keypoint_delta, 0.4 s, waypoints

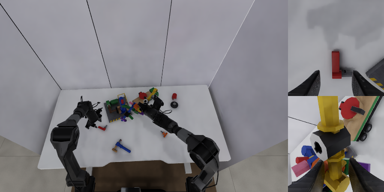R -9 862 502, -40 62 68, 70 68 -22, 30. L -314 1002 457, 9 100 -3, 45 -1 89, 41. Camera 1071, 0 83 56, 100 1 0

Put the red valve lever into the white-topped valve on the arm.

R500500500498498501504504498 L506555496492500490503500511
